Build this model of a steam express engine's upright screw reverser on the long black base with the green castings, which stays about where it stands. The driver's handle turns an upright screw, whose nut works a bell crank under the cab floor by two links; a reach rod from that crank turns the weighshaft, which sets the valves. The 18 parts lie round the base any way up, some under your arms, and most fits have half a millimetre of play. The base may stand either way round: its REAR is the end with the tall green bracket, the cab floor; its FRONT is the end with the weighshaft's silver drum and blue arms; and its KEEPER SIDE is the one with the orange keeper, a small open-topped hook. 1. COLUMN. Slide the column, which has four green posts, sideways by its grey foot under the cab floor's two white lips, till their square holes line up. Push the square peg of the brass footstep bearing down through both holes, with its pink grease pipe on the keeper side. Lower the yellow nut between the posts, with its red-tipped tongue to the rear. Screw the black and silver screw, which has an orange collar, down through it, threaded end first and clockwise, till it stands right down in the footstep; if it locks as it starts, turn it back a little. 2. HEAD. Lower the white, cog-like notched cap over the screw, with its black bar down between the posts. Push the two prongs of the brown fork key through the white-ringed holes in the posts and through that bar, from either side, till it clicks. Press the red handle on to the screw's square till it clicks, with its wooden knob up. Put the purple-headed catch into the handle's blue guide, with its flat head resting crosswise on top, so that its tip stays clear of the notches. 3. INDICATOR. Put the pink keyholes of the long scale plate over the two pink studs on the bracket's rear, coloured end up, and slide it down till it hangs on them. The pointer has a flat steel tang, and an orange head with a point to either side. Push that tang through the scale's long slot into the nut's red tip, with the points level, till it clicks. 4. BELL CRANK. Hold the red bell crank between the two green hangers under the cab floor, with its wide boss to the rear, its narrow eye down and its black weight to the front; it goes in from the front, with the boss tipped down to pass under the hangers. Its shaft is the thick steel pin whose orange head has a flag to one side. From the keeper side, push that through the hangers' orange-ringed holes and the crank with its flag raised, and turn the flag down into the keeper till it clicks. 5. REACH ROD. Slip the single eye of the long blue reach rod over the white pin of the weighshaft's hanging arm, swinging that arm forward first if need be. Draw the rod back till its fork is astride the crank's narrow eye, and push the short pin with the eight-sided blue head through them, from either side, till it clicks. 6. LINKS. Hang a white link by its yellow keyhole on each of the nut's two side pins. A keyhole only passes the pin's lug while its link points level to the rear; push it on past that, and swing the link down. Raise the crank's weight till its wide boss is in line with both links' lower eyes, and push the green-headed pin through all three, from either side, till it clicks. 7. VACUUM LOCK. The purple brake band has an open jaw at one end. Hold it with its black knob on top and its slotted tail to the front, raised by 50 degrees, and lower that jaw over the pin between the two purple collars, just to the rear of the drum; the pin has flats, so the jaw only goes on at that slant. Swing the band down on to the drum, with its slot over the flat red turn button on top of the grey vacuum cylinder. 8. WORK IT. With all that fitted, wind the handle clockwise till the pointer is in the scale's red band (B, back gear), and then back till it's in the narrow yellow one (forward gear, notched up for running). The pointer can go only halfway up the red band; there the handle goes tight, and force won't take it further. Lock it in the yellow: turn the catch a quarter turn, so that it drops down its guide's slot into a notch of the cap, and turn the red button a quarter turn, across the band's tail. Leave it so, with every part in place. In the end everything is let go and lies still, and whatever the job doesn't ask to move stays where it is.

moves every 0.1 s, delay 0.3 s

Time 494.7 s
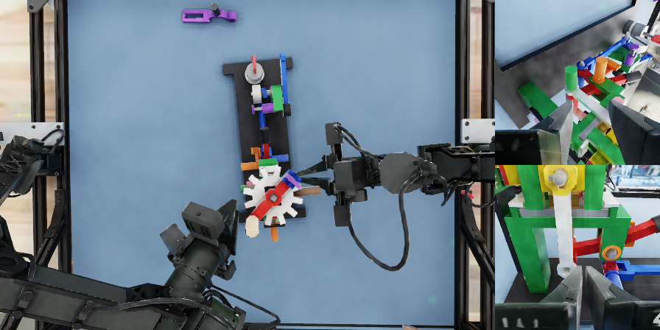C592 R515655237404527489489499599003 L489646225542562567492429570029

hold
hold
hold
hold
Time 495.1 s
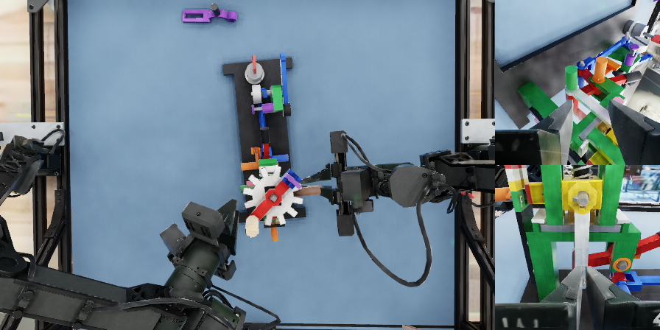C592 R516652234403521490490498599003 L489646225542562567492429570029

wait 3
R499501500
hold
R498501500
R498502499
R498502500
R498501500
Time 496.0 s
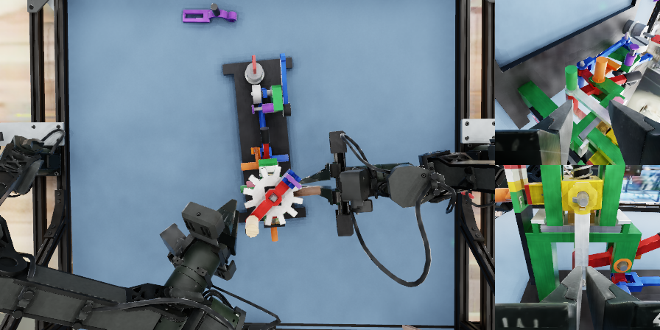C592 R515653234403521490490499599003 L489646225542562567492429570029

R498501500
R498502500
R498502500
R498502501
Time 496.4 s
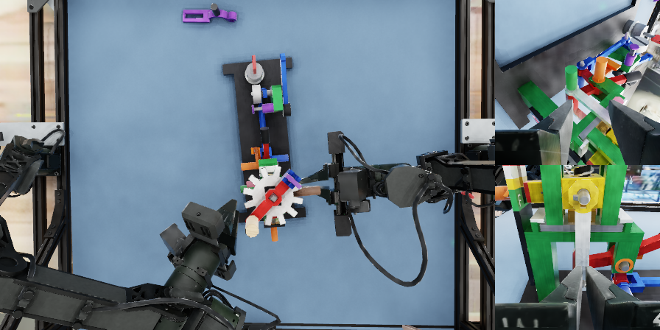C592 R515653234403521490490499599003 L489646225542562567492429570029

R498502500
R498500500
R497499499
R497500500
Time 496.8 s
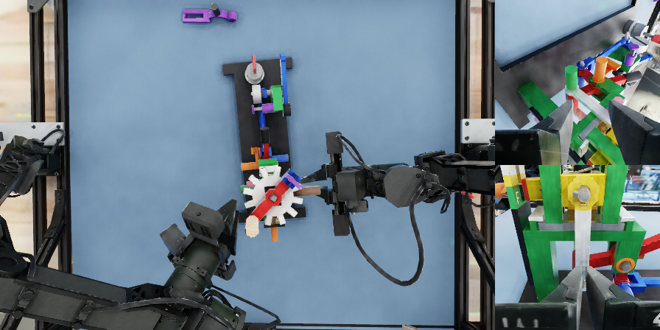C592 R514654234403521490490499599003 L489646225542562567492429570029

R497500500
R497501500
R497501500
R498501500
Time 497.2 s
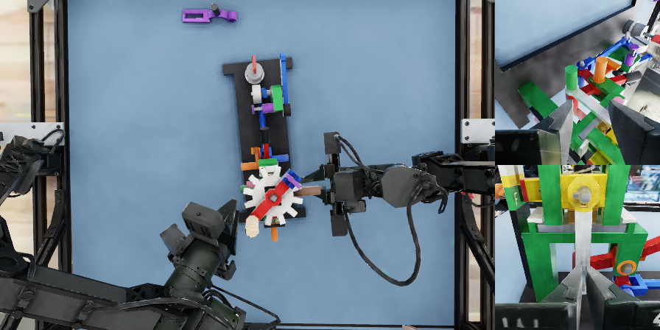C592 R513654233403521490490499599003 L489646225542562567492429570029

R498500499
R497500500
R497500500
R497501500
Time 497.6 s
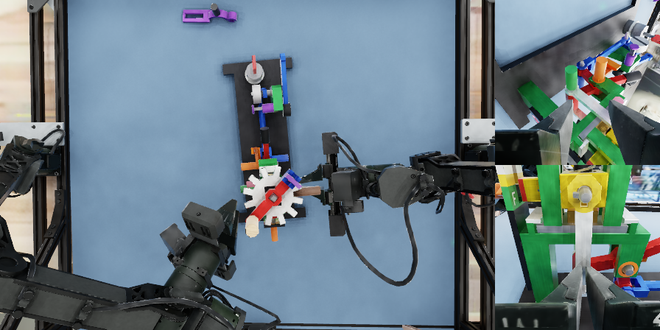C592 R512654233403521490490499599003 L489646225542562567492429570029

R497501500
R498500500
hold
hold
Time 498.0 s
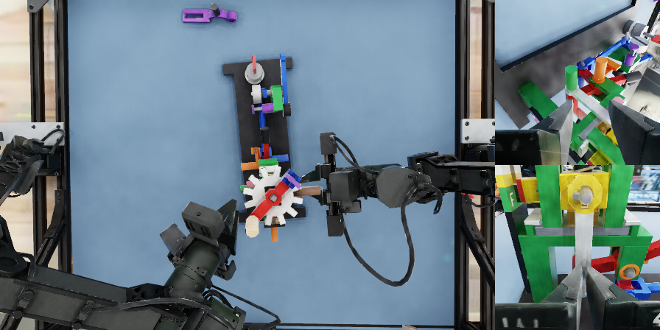C592 R511654233403521490490499599003 L489646225542562567492429570029

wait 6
R502498500
R504498500
R505497500
R506498501
R505498501
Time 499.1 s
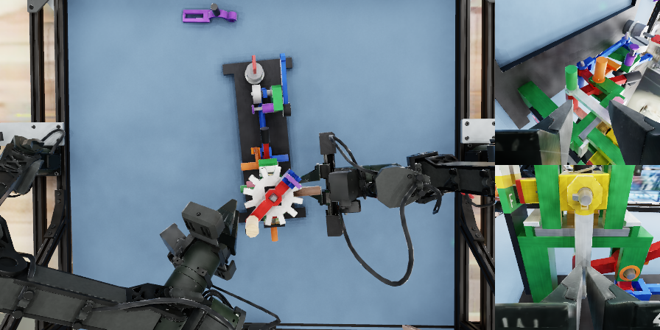C592 R511654233403521490490499599003 L489646225542562567492429570029

R505499501
R504498501
R503499501
R506497500
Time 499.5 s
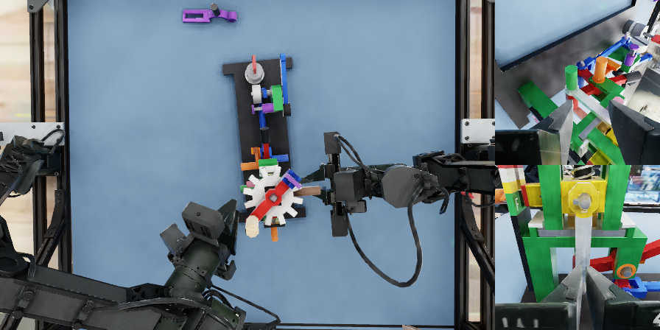C592 R513653233403521490490499599003 L489646225542562567492429570029

R511494500
R508495501
R504499501
hold
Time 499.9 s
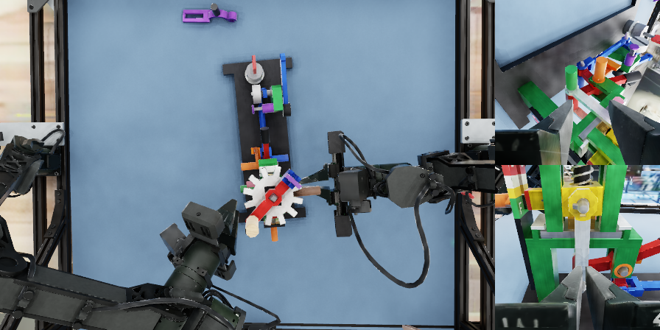C592 R515651234403520490490499599003 L489646225542562567492429570029

hold
hold
hold
L498498509500497499500
